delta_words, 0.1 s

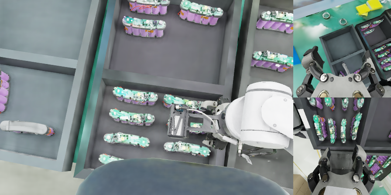R 142 836 81, -24 97 2, 13 1 99, 72. L -372 683 325, 43 60 67, 85 -3 -53, 121. Camera 1049, 0 98 17, 100 0 0

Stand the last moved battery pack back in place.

R right 61 up 11 near 7 cw 1 open 1
